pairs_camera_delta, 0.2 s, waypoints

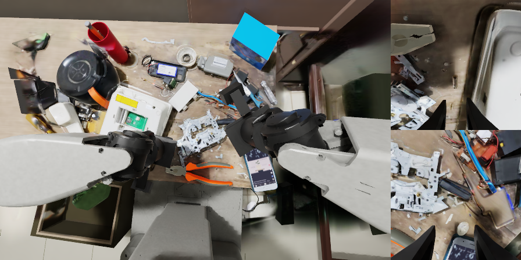R 112 -7 416, -8 -10 99, 85 -53 2, 41. L -95 49 464, 5 5 100, -96 -26 6, 21. Camera 514, -4 -10 -99

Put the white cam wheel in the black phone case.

R: position x=+24 y=+24 z=+5 rotation rx=-0.7 ry=+0.4 rz=+2.7 grip=-1 | L: rotation rx=+0.0 ry=+0.0 rz=-0.2 grip=+1
